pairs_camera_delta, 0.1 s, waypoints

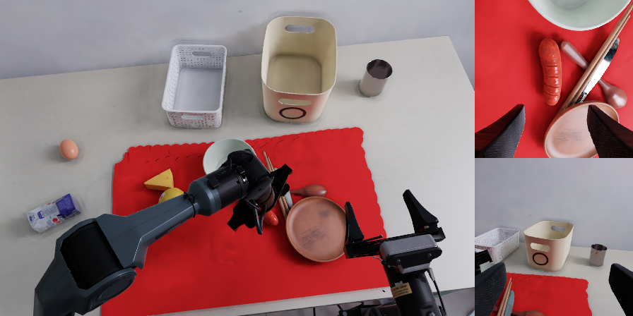R 248 82 693, -17 -86 48, 98 -18 2, 100. L 56 99 842, 16 32 93, 70 -70 12, 64. Camera 898, -2 -45 -89

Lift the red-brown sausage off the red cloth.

L: position x=+5 y=+4 z=+8 rotation rx=-3.0 ry=+0.3 rz=-0.2 grip=-1
